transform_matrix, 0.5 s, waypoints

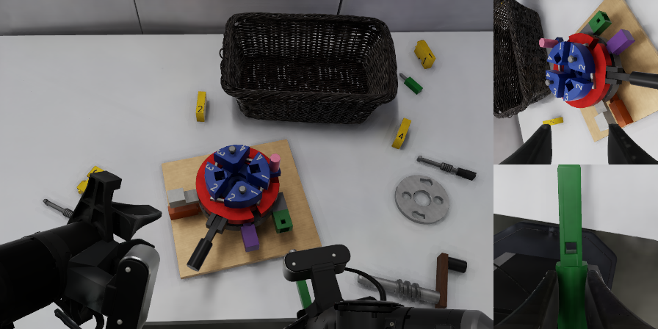R 104 -84 81, 23 7 -97, 20 -98 -2, 17. L 169 108 247, 53 -49 -69, -67 26 -70, 31. Camera -9 9 698, 50 -1 -87, -1 -100 1
right matrix: 0.954 0.197 0.226 0.104 0.187 -0.980 0.065 -0.084 0.235 -0.020 -0.972 0.081; gripper: 0.017
left matrix: -0.523 -0.668 0.530 0.169 -0.831 0.260 -0.492 0.108 0.190 -0.698 -0.691 0.247; gripper: 0.031

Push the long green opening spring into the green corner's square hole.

right matrix: 0.941 0.229 0.249 0.125 0.222 -0.973 0.057 -0.081 0.256 0.001 -0.967 0.062; gripper: 0.000
left matrix: -0.292 -0.824 0.486 0.163 -0.843 -0.019 -0.538 0.106 0.452 -0.567 -0.689 0.240; gripper: 0.032
